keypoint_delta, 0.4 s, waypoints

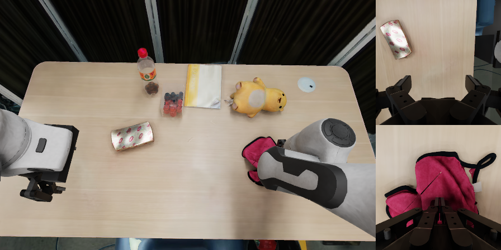R 320 739 154, 1 100 2, 5 2 -100, 1. L -272 483 87, -2 100 -1, -5 -1 -100, 85. Camera 788, 1 93 37, 100 -1 0

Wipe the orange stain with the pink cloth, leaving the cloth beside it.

R535468469497500491495499500
